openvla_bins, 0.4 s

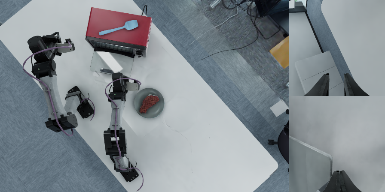R -116 -105 1319, 12 -48 87, -10 87 49, 0. L -425 -296 1074, 4 -77 64, -5 63 77, 15. Camera 1358, 0 -7 -100

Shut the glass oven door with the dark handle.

128 128 126 122 128 128 0 128 128 128 128 128 128 43
